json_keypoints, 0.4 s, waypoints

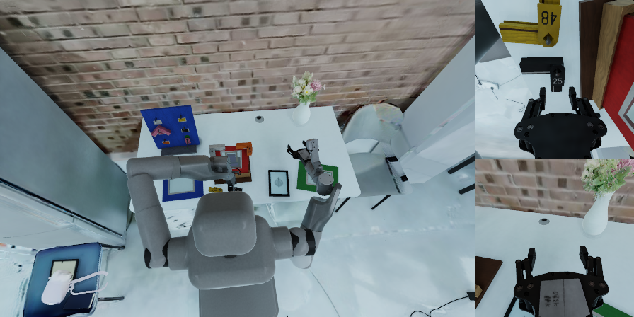R 465 -343 220, 94 21 -28, 22 -98 1, 70. L 341 -28 67, -4 -19 -98, 98 -17 0, 38. Camera -121 -28 1220, 47 -2 -88, -7 -100 -1
{"right": {"points": [352.4, -367.9, 253.8, 454.9, -299.0, 219.5, 474.7, -386.6, 220.4]}, "left": {"points": [345.7, -5.8, 184.6, 369.7, -33.1, 66.6, 312.9, -23.1, 66.8]}}

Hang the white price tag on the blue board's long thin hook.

{"left": {"points": [359.6, 24.4, 240.5, 404.1, -7.0, 129.6, 347.2, -21.8, 126.6]}}
